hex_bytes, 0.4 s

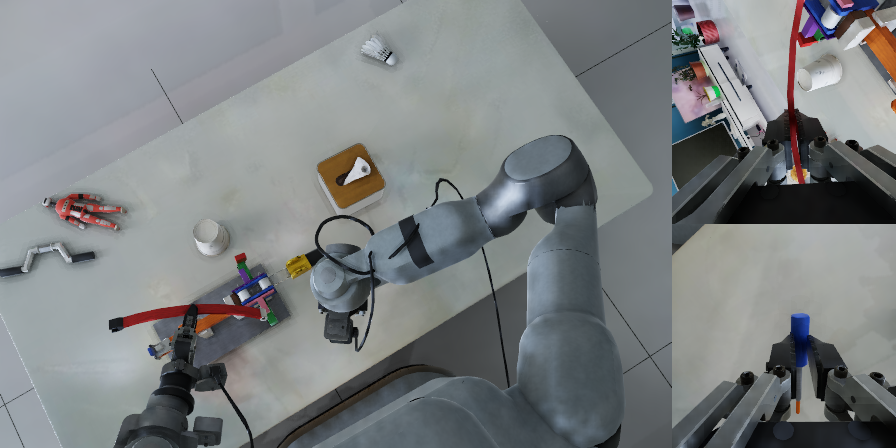R 13 1300 146, -1 100 -1, -100 -1 6, 13. L -252 1121 125, 1 55 84, -21 82 -53, 5. Camera 1365, 0 97 24, 100 0 0

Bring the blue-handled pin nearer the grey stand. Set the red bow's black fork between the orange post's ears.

87A8B38E280C7F97D1FFF7A87458118FE7BD85EFFF
